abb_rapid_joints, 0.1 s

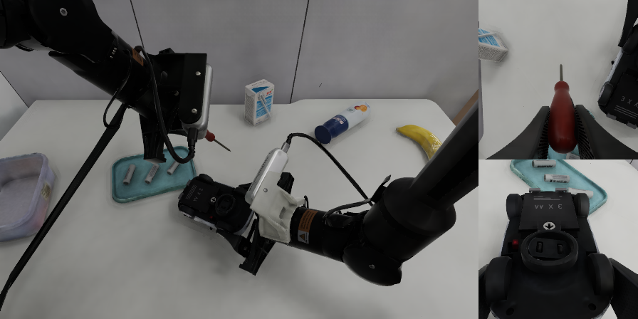R joints 46 113 -21 -6 -60 -19, 234 -16 70, 50 72 -48, 87 -44 24, 80. L joints -34 91 -64 -12 36 70, 317 52 194, 34 -41 -85, -92 3 -39, 19. Camera 3 -15 465, 66 -2 -75, -2 -100 1
T_ROB_R: MoveAbsJ [46.0,113.4,-20.6,-6.5,-60.2,-18.7], vmax, fine, tool0;
T_ROB_R: g_MoveTo 79.7;
T_ROB_L: MoveAbsJ [-34.4,91.0,-64.3,-11.5,35.6,70.2], vmax, fine, tool0;
T_ROB_L: g_MoveTo 19.1;

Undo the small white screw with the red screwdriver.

T_ROB_R: g_MoveTo 38.5;
T_ROB_L: MoveAbsJ [-37.8,86.7,-68.7,-7.4,48.6,84.0], vmax, fine, tool0;
T_ROB_L: g_MoveTo 6.1;
